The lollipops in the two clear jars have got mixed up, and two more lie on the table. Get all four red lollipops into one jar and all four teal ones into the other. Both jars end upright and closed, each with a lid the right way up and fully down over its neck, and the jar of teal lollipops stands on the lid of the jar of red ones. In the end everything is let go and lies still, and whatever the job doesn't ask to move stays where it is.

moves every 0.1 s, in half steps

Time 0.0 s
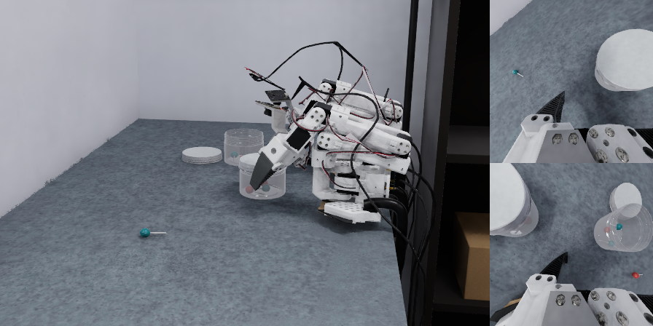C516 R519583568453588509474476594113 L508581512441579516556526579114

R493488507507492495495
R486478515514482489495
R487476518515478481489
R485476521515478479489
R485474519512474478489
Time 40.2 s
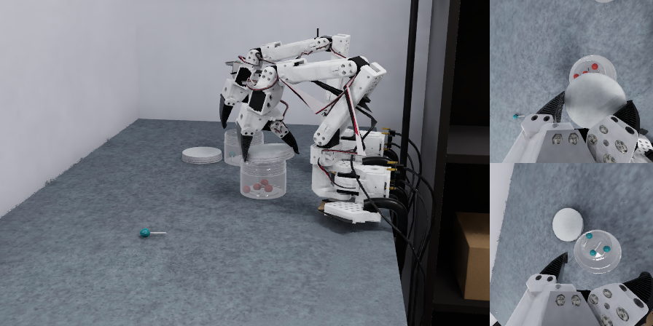C516 R497574583465593513589529536097 L506574527474595519593519533087

R498502513 L492492501505498505500
R499498508 L494494501
R501498508 L496494501
R499498508 L498496500
R501498508
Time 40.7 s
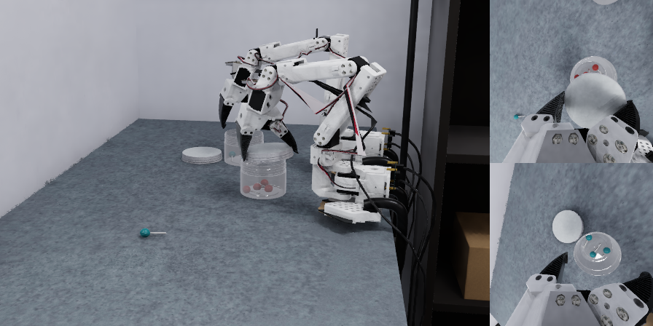C516 R497574584465592514589529535097 L506574528473594520592520533087

R501500506
hold
hold
hold
hold
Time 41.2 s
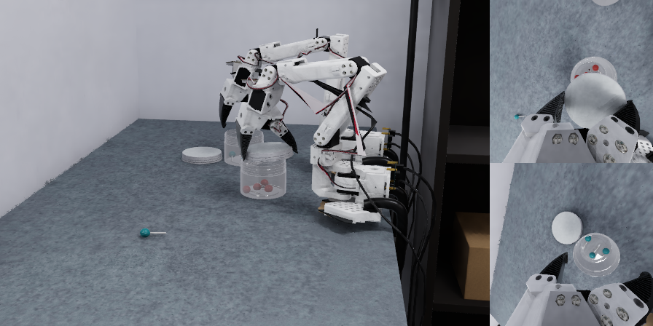C516 R497574585465592514589529534097 L506574528473594520592520533087

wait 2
R504506499500500498500 L497502509495504493500
R506514499499500496500 L497502519492508487500
R504514499 L496504525487510482500
R506514499497504496500 L495504527487512482500
R504512499 L491504532487512482500
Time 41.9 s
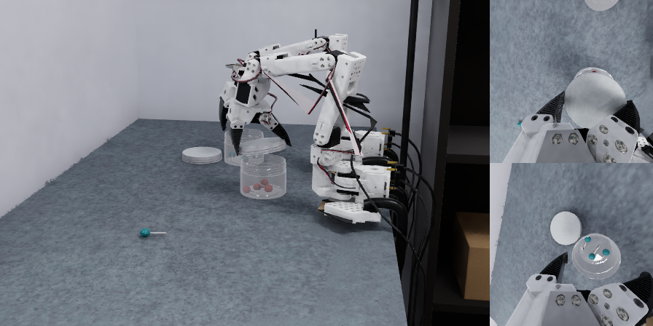C516 R497575585465592514590529534097 L503573533481597516595514527087

R504512497 L492504534484512480500
R504512497500498498500 L494508521490508488500
R504512497 L496514511495504493500
R504510499 L504516499495502495500
R502510498 L509516494
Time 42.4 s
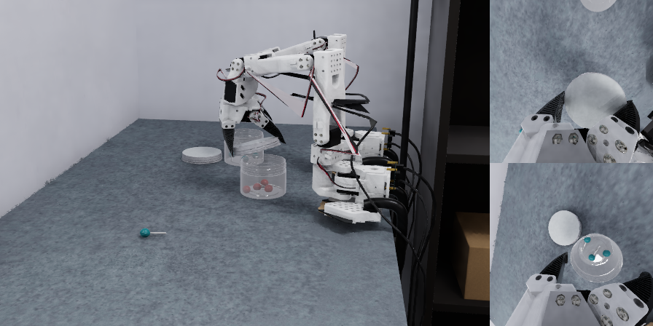C516 R497578585465592514590529534097 L502575537491599509597507521087

R504512499 L508512490500498498500
R506512499 L510512486
R504510497 L510510486502498502500
R504510499 L512510486505498505500
R504510499 L510512486508498511500
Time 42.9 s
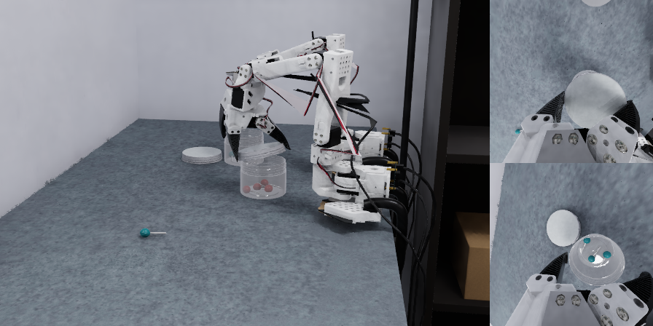C516 R497579585465592514590529534097 L503577535486598513597511522087

R504510497 L508512488511498514500
R504510497 L508514490513500516500
R504510497 L509516492514500520500
R504510497 L507518493511500514500
R504510497 L507520493508500511500
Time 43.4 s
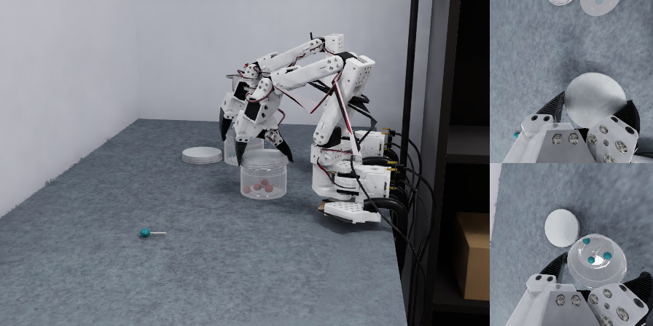C516 R497581585465592514590529534097 L504579535469591527593524526087

R504508497500500498495 L505514493
R504506497500500498495 L505510493
R504504497500500498489 L503506495
R504504497500500498489 L503506495
R502502498500500498489 L503506495
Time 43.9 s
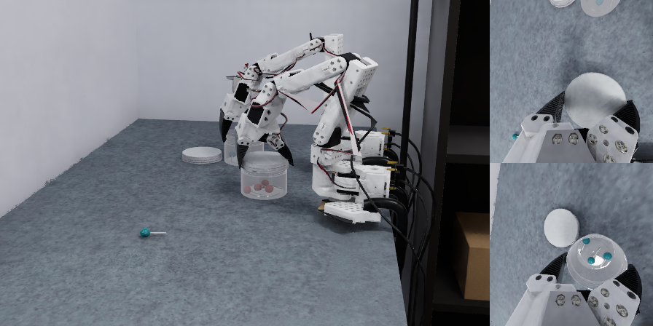C516 R497582585465592514590529534084 L504580535467590528593526526087

R504504497500500498489 L503506495
R502502498500500498489 L503506495
R502502498500500498489 L502504498
R502502500500500498495
R502502498500500498495
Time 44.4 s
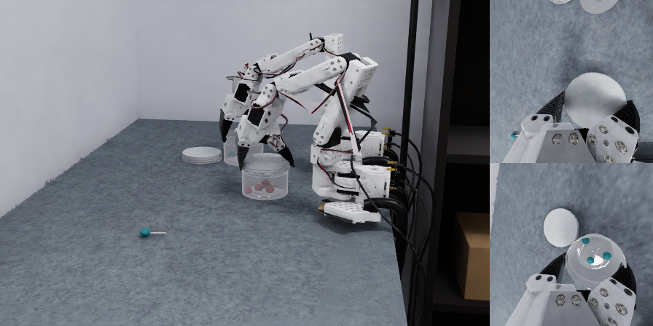C516 R497582585465593514590529534080 L504580534468591527593525527087

R502502500500500500495
R502502500500500500505
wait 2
L502500500500500498514
L502500500500500498512
L500500500500500500508
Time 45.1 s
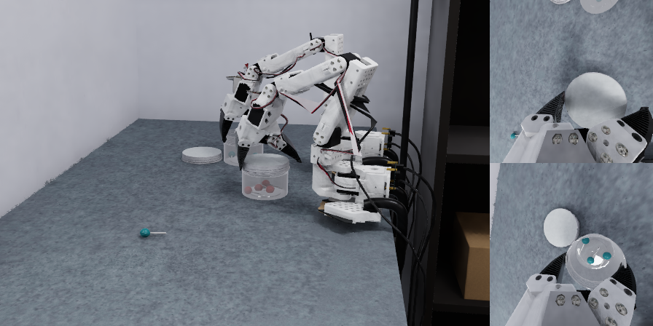C516 R497582585465592514590529534080 L504580534468591527593525527098

hold
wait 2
R498496500 L494482501
R496494501498504500500 L490468500500498502500
R493476497500502502500 L481448493503490504500
R493458495501498504500 L479438483502482502500
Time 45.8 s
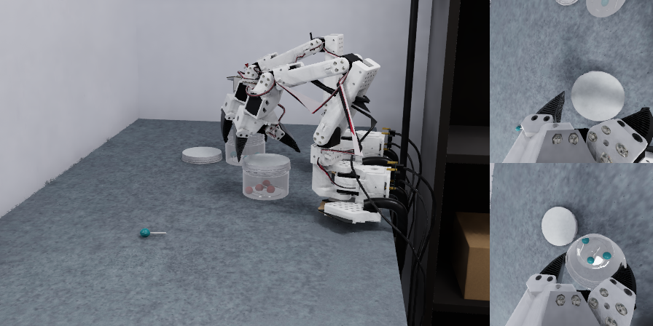C516 R499581585468594513591526533080 L503574532469592525592524530098

R498448474503488506500 L473452474502474500495
R500440455503480508500 L468472469502470498495
R501454457501482506500 L476484476502476498492
R501456459501482506500 L478488475502478498489
R499446449501476508500 L475486470502474498490
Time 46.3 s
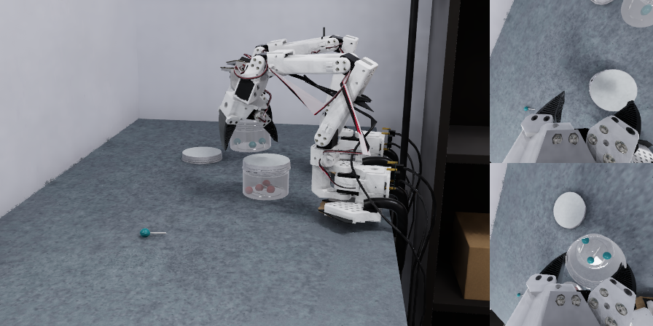C516 R501572576467594509586526544080 L497569526465592519585522548088

R496446452502476510500 L477486473502476498495
R497448450502474510500 L471494471502474498492
R502448441501470508500 L463498464504468499493
R500456455500478510500 L471498475504476501495
R500464455500476510500 L471506471502474500491
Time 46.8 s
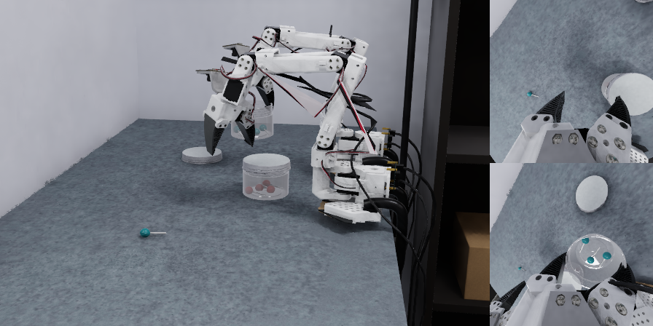C516 R502563564465594502574527562080 L491568518465593512572519566077

R506466442499468506500 L460516456504466497495
R507470434499464508500 L455520449504462497489
R507476436499466508500 L453520449504464499490
R503482461499480506500 L470510469502478502492
R504490463499480506500 L470510469502478500489
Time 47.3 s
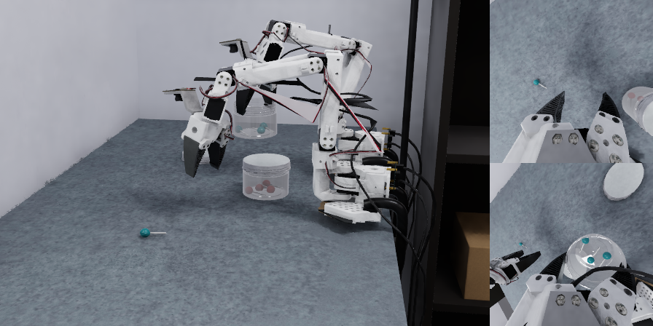C516 R504559550465593492554527580080 L482574506468595503550514585060

R506500450498474502500 L458518455504470499490
R505502457498478502500 L463514464502476502494
R505500459499478504500 L463514464502478502489
R508502452498474502500 L460520454504474497489
R506502454498476502500 L466518453504476497493
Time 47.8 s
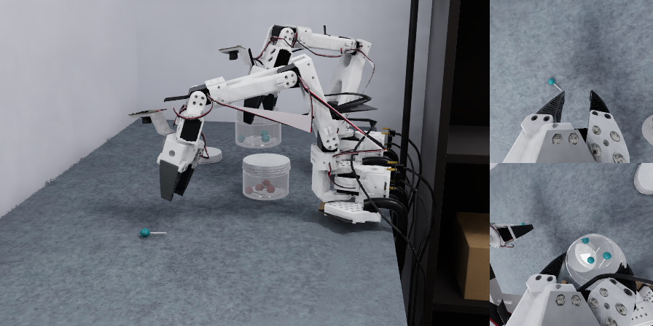C516 R506561539468594486537526589080 L473580495471596498530511595043

R504498463497482505500 L470510465502482500490
R500494467495486507500 L471508473502484500491
R499492472495488507500 L476506478502488500494
R498492476497492505500 L478504479500490502500
R498492478497492505500 L483502483500490502500
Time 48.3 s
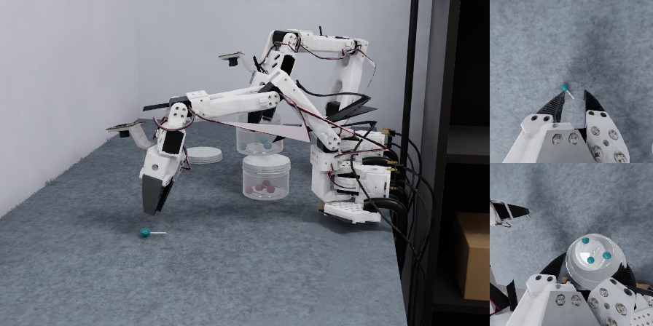C516 R507563533470594483528526593080 L467583488473596496520509598034

R497490480495494507500 L487500486500492500500
R498490486495496507500 L490498492
R498488486495496505500 L492500491500494502500
R499490484497494505500 L494504489500494502500
R501490480497492505500 L495506485500494500500
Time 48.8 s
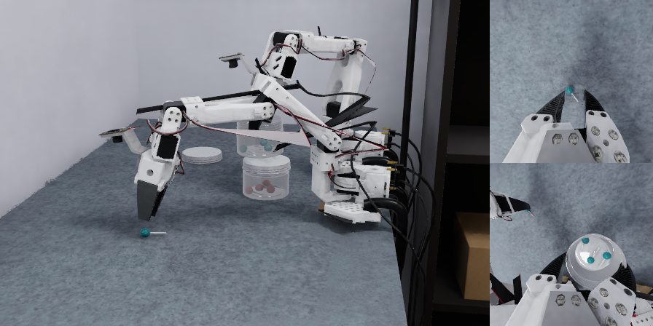C516 R507563531471594481524526593080 L466584486473596496516509598034

R499490482497492505500 L494504487500494500500
R498490486495496507500 L495502493
R496488490495498507500 L495498497
R499488492497498505500 L498496498
R499490494
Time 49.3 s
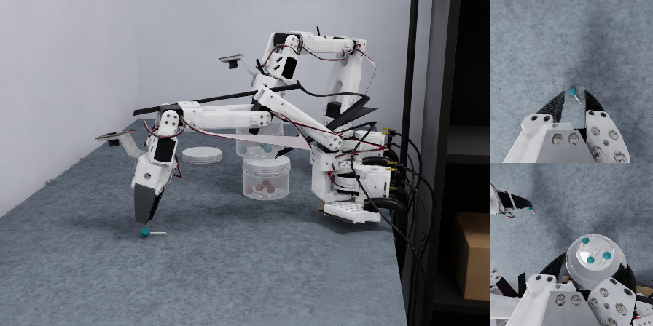C516 R507563529470593480522527594080 L465585485474596496515509598034

R499490494
R497492496
R499494496
hold
hold
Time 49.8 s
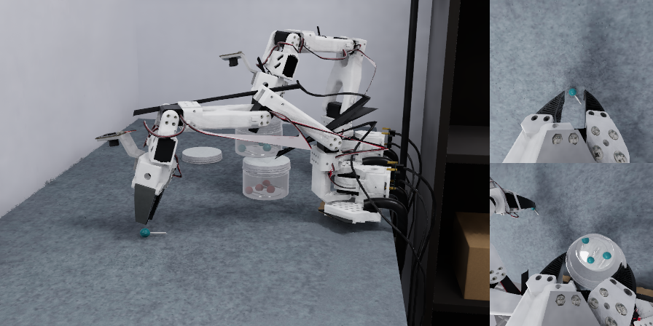C516 R506562528469593479521528594080 L465585485474596496514509599034

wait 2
R509508505 L498508498
R517514507500498500500 L498520498498502502500
R517518507 L502528500
R511516502 L506532501501502496500
R504514499 L500524502
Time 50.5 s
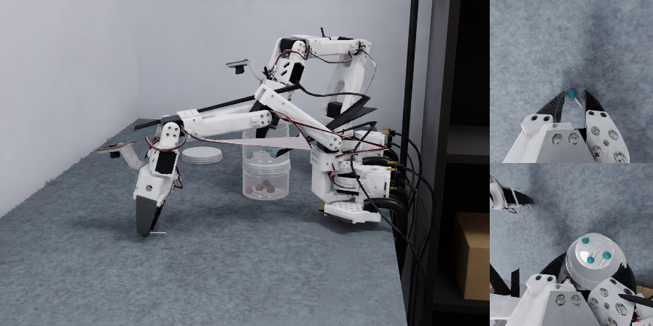C516 R509565530470593479520528594080 L465589485474596496514508599034

R500512500 L498522500
R498506500498500502518 L502516502500502498495
R502504502500500500518 L504510501499502496495
R502504502500500500513 L507512503501502496489
L507512503501502496489
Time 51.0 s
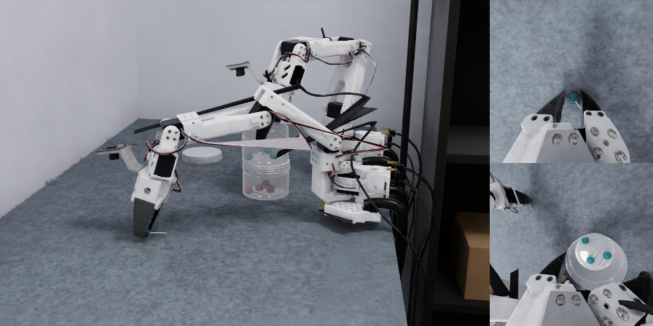C516 R509566529469593478520529594097 L464590484471596495513509599027

L507512503501502496489
L504510501499502496489
L504508501499502496490
L504508501500502498492
L502504500500502498494
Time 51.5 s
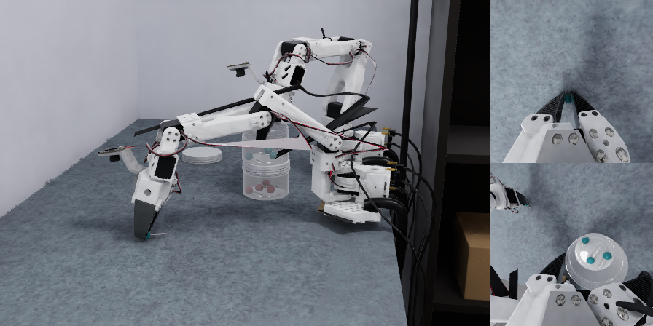C516 R509567529469593478520529594097 L464591484472596495514509599012

L504506499500502498495
L502504500500500498495
R499488496502498498500 L502480500500498500505
R499478492 L500456498
R491458506502502500500 L517436526505492503500
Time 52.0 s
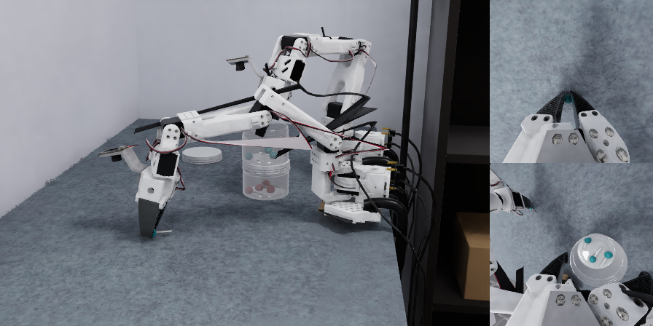C516 R509563529469592478519529594097 L467589485477597496513507599012

R484446523502508502500 L525422552506488511500
R474456537501516504500 L536434559507492507500
R470474548501522504500 L537450550507494503500
R470482550503522504500 L534448545507490505500
R481488532502514502500 L520464531505496503500
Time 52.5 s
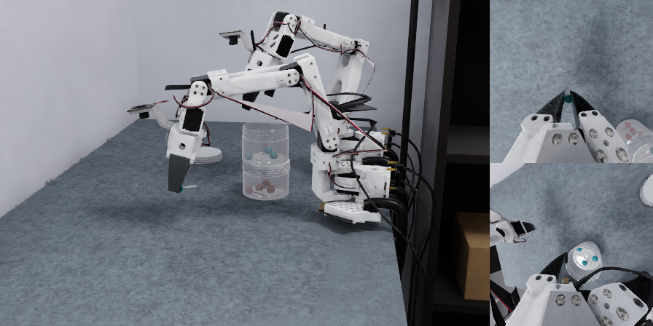C516 R504554537462591482530530590097 L476576497475597499505502600012

R480498536502516502500 L522464531505498503500
R472506547503520504500 L531452541507494505500
R467510556503522506500 L534446547507496505500
R480510536502514502500 L521464529505498503500
R480520536502514500500 L519462529505498505500
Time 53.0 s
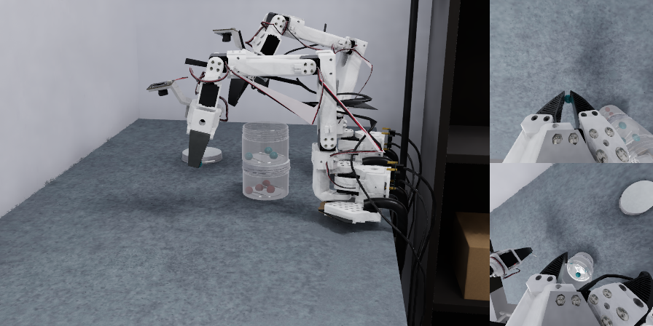C516 R499554546457590488541531586097 L483569504477597502502498600012

R474532547503518504500 L531452541507498505500
R473540555504520501500 L534442547508502509500
R484526535504512499500 L521460529505500507500
R482528536504512499500 L522462531506502509500
R474536549505514503500 L532452543508504509500
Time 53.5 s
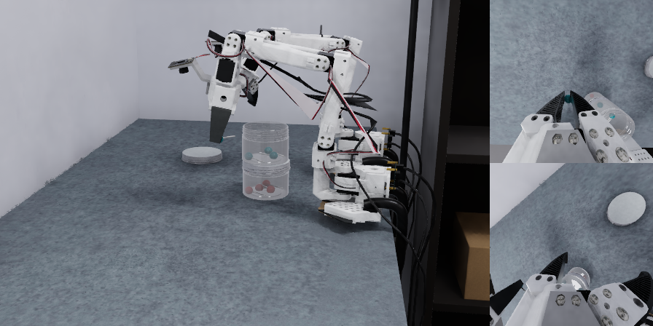C516 R491562557451587497551531580097 L492560514479598506502494600012

R475544557504518501500 L535444549511504514500
R486528537502512500500 L519458529509502517500
R482526538504508499500 L526472534510506512500
R472532549505510503500 L541480550514508508500
R469538556505514503500 L548482555513512506500
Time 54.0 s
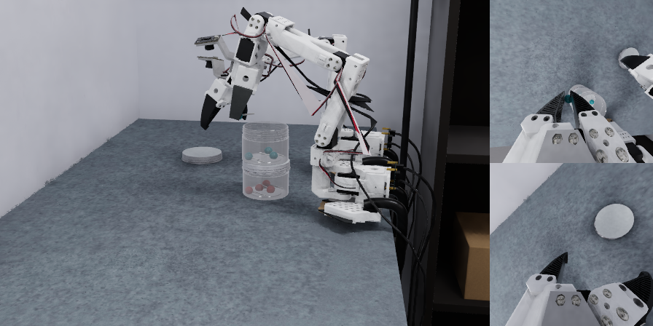C516 R485571568449586505558530576097 L500554525473595516508486599012

R482522536503508504500 L530488531509508505500
R482524536504508501500 L524498524504506497500
R474534549505510503500 L532508533500508490500
R475538555504512501500 L535510537500510490500
R484524535504506499500 L522504523499506494500
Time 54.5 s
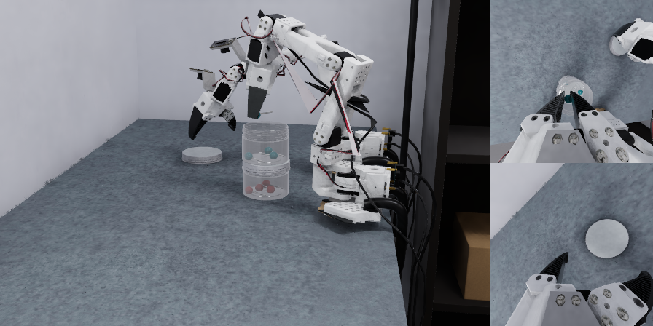C516 R479578578448584511563530572097 L507556533480596518514485598012

R485518531504504501500 L515500514502504498500
R483518531505504503500 L512496512502502500500
R487520533502506502500 L512498510502502498500
R490516526 L510496508
R492514524502504500500 L510494508
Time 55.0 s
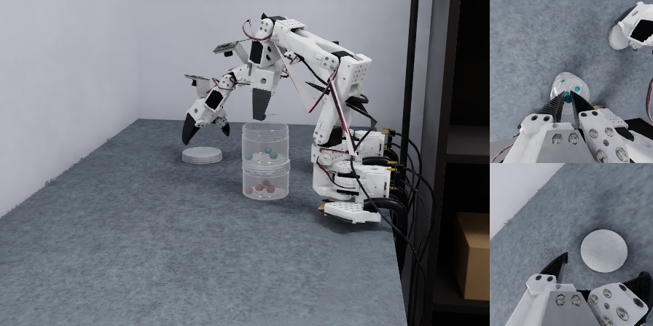C516 R476581583447583514564529571097 L509557535484597517515485598012

R493510517 L507494505502502502500
R495508517 L505492503
R495508519502502502500 L505494503
R497510519 L505492503
R497510519 L502492502
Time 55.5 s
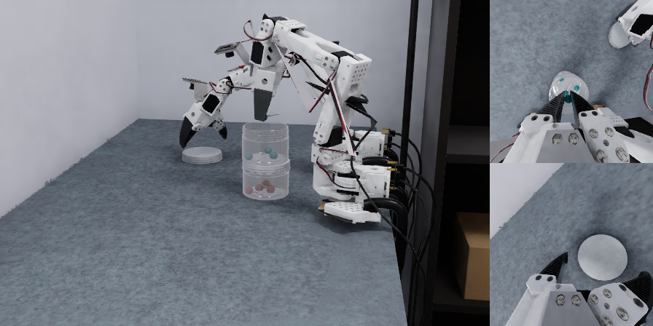C516 R474584585446583515565529571097 L510557536484597517516485598012

R496508515 L502492502
R498504511 L500492502
R499502508 L500496502
R501502508
R501500508
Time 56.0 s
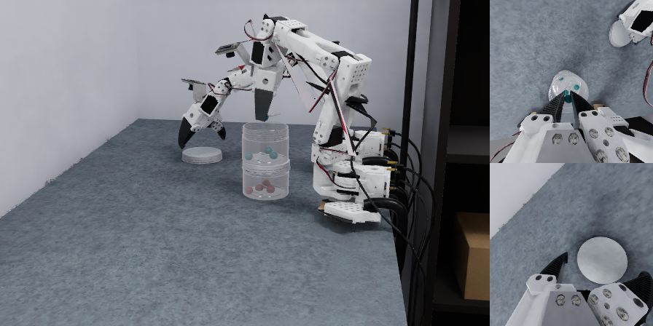C516 R474584586446583516565529571097 L510558536485597517516486598012

R501502508
R501502506
hold
hold
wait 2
R505514503500502498500 L498506498503498504500
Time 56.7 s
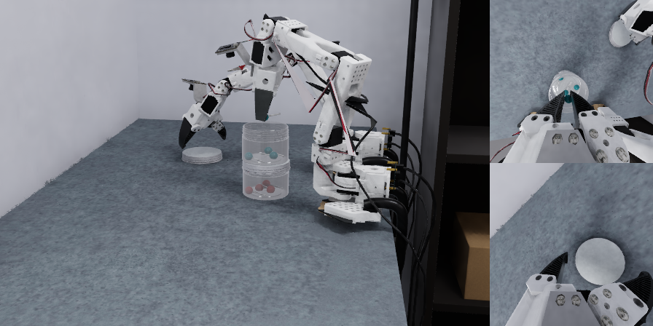C516 R474585587446583517565528570097 L510557536484597517516485598012

R507524507 L493514497505496505500
R507528505 L494528499495498495500
R506526501 L496536501485498486500
R504522499 L496540501483498483500
R504522499 L496540499483498485500
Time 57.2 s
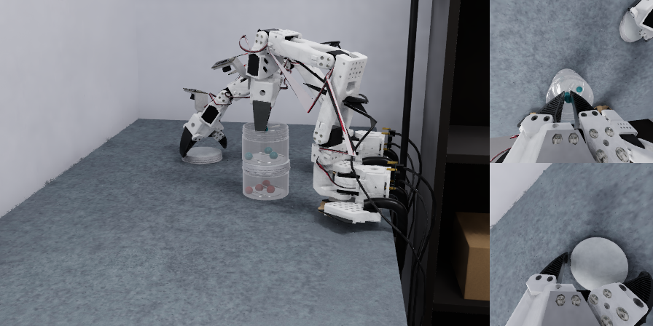C516 R474590588446582517566528570097 L510564536492599510515491598012

R504520499 L498534498490498492500
R506522499497502496500 L500530498
R504514499497500496495 L499518496498498498514
R502504500500500498495 L499506496500498498509
R504506499500500498489 L498502498500498500505
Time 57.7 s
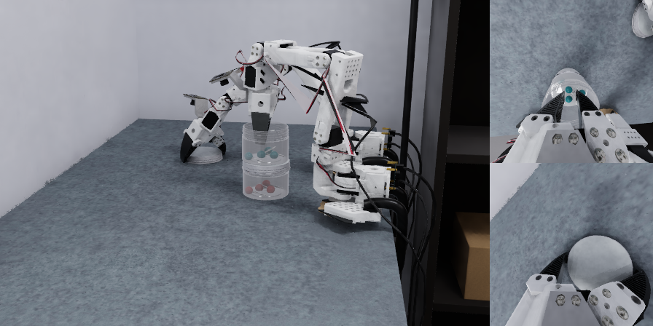C516 R475592588447583517566528570092 L510569536495600507515494599021

R502504500500500498489 L498504498
R502504498500500498489 L498504498
R504504499500502498489
R504504499500502498495
R502504498500500498495
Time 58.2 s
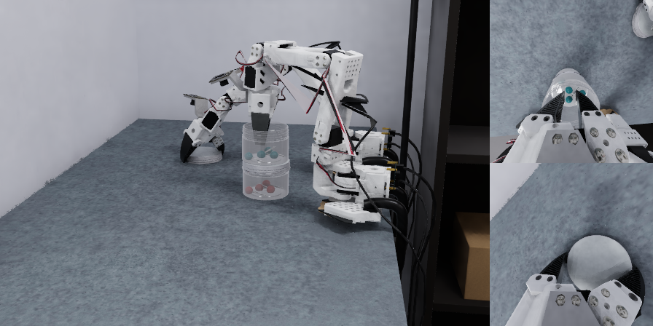C516 R474592588447583517566528570089 L510569536494600507514494599021

R502484500500500500495 L498480498505500505500
R502464500500500500505 L500458498512500512500
R516446473500492500500 L502442500517500517500
R525430447501486504500 L500434502520500519500
R533436442500484502500 L494448491515494516500
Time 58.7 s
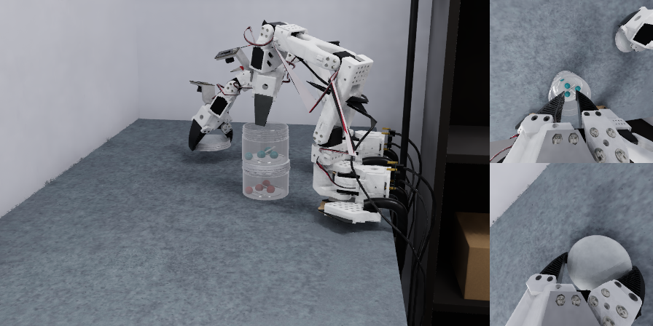C516 R480583584448584515564527572089 L510559535484597518514485598021

R529444444500484502500 L490462479510488512500
R528450451498486502500 L490470475510486512500
R530450450498486502500 L489480473508484509500
R532448448500482502500 L488494468503480504500
R530450448500482502500 L490498467500480500500
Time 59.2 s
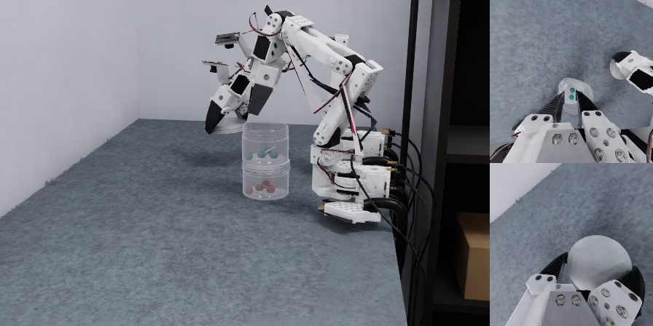C516 R488572571448585507554526580089 L506553529472594521500478597021

R528450451501480504500 L490500467500480500500
R528446451501478506500 L490500467500480500500
R530444448499478506500 L490500467500478500500
R517464467499486506500 L497500480500488498500
R517464469499484506500 L495500481500488498500
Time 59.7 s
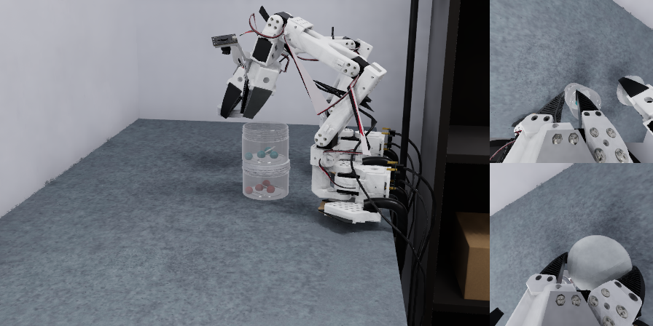C516 R496562562448586500542525587089 L503553522468593517483477596021

R529456454500478502500 L487500472500480498500
R528448451499474506500 L487502470499478496500
R530450452499472506500 L486500466499478496500
R534450450499470504500 L483502462499474494500
R527460459499476504500 L487502470499480494500
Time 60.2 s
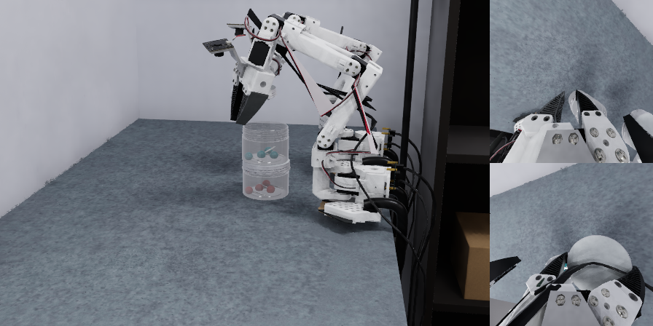C516 R503552550451586489522525594089 L499554513467594509463478590021

R527470459499474504500 L486502466499478494500
R536476451498466502500 L482504454499472492500
R539488447499462504500 L484506456499472492500
R538502447496464503500 L487506462501476492500
R535516453498466500500 L489502473499484494500
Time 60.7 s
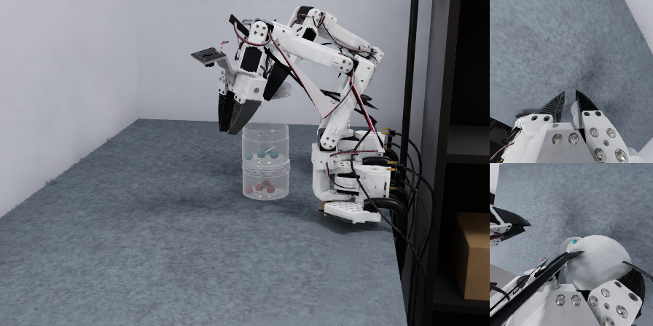C516 R511551538457587476495524597089 L495555503472596502442481579021

R528518463498470502500 L493500485500492498500
R525514469498476502500 L496500490500494498500
R515504481496486503500 L499498494
R511502484496488503500
R513504482496486503500
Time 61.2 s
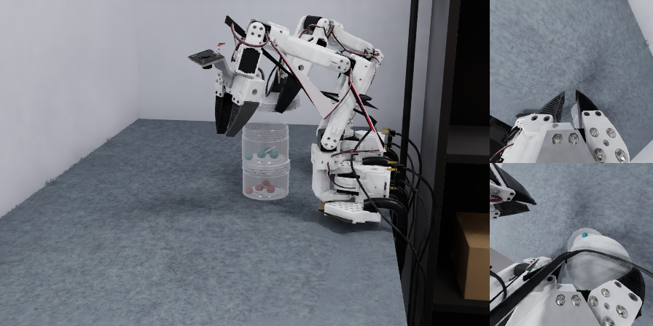C516 R515555533462588470480524595089 L495556501473596501439482577021

R513506483496486503500
R512504486496488503500
R512502486496490503500
R508498488496492503500
R508498488496492503500
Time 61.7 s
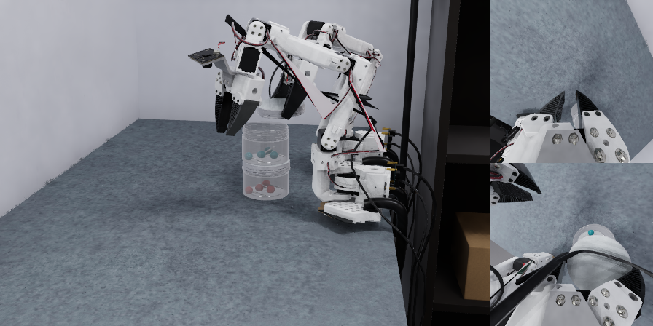C516 R517556530464588468473523594089 L495555501472596501439482577021

R508500488496492503500
R510502488496492503500
R507500493496496503500
R503496495
R501494496
